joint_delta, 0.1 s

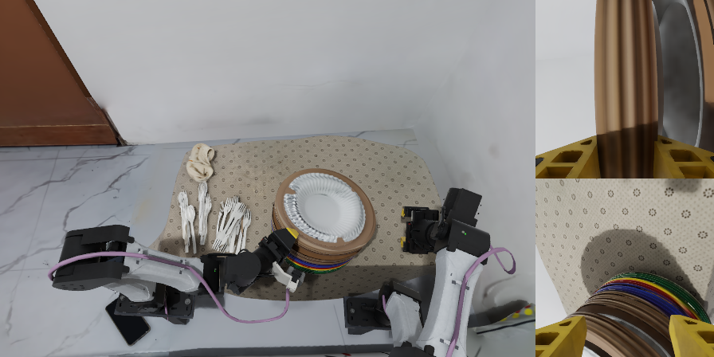R joints -22 46 51 -69 -16 70, 182 -333 190, 49 10 -87, -87 -1 -49, 54. L joints -84 78 26 40 -37 85, 137 -44 191, 68 -72 -16, -9 14 -99, 29. Camera -159 19 965, 51 1 -86, 5 -100 2

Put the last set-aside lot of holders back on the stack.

R500500500500500500501 L497492508451496474471
